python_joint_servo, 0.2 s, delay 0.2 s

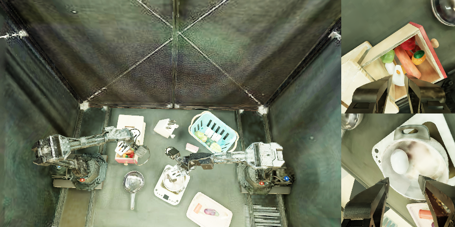R joints -3 11 19 26 39 37, -37 -12 112, -26 39 -88, 48 -74 -47, 45. L joints 26 -9 36 5 69 56, 128 250 119, 3 15 -99, -83 55 5, 20. Camera -210 6 1259, 43 1 -90, 3 -100 0
right.servo_j([-0.055, 0.187, 0.330, 0.449, 0.682, 0.647])
right.gripper.move(0.045)
left.servo_j([0.449, -0.150, 0.630, 0.092, 1.205, 0.984])
left.gripper.move(0.020)

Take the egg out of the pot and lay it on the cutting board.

right.servo_j([-0.043, 0.230, 0.322, 0.467, 0.646, 0.627])
left.gripper.move(0.019)
